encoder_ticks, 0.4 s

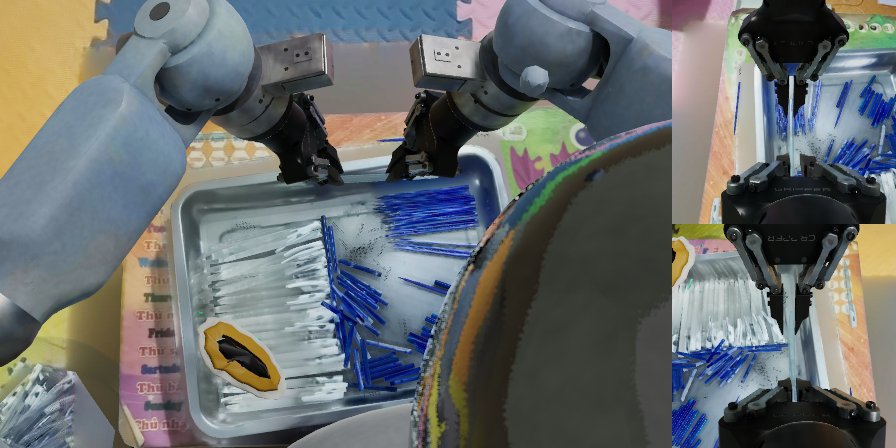R joints -15 62 -34 82 -3 -37 -60, 457 0 109, -1 41 -91, 100 0 -1, 6. L joints 26 -60 15 -86 20 33 75, 454 57 125, 0 -40 -92, -100 0 0, 13. Camera 5 84 1130, 36 -2 -93, -6 -100 0
1876,2748,1663,2975,2019,1627,1361,6,2347,1363,2217,1065,2277,2429,2907,13

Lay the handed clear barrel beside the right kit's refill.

1928,2780,1665,2802,2021,1753,1329,0,2291,1325,2362,1060,2313,2379,2925,10
